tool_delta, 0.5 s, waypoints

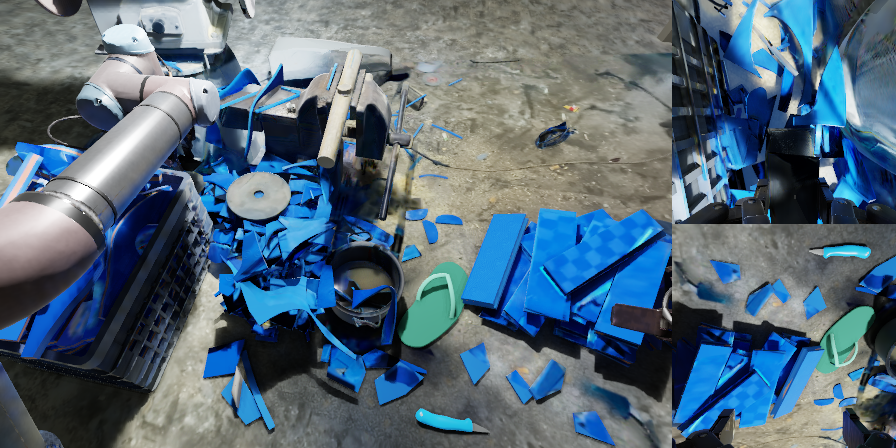R 402 450 154, 9 89 45, -98 -1 21, 88. L -375 668 634, 0 100 0, 39 0 92, 41. Camera 857, 0 83 56, 100 -1 0

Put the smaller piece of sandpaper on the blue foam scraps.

L510498562500500501490
